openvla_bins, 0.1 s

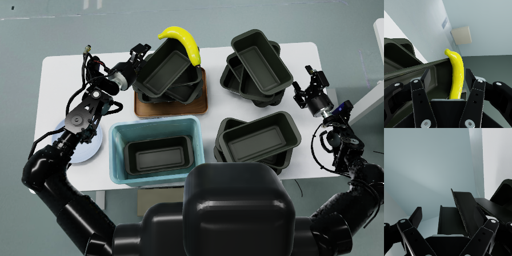R 386 -193 1155, -36 -85 39, -25 49 83, 88. L -153 -241 1063, 41 -63 67, 33 -58 -74, 63. Camera 1227, -1 -33 -94

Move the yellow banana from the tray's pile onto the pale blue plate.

128 128 128 128 128 128 255 149 126 131 124 120 135 179
